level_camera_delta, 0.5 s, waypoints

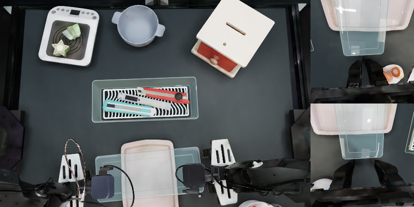R 134 685 -70, -30 95 -3, -10 0 99, 53. L -183 682 -97, 26 97 4, 11 1 -99, 0. Camera 697, -1 99 16, 100 1 0

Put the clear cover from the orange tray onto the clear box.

R488499500500500500501 L517497499499500499500
